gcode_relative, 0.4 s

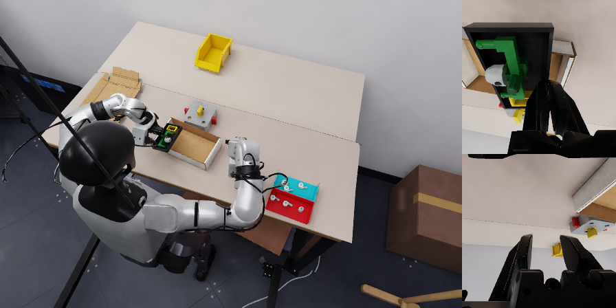R 327 -197 142, 61 18 -77, -27 96 1, 33. L 291 92 96, 19 -17 -97, -1 98 -17, 3. Camera -145 -360 937, 46 19 -86, 38 -92 0

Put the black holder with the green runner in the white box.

T1 G91 G1 X0.0 Y0.0 Z0.0 A0.0 B0.0 C0.0 S32.5
T2 G91 G1 X15.1 Y-48.0 Z-1.5 A1.5 B-0.1 C-0.2 S0.0
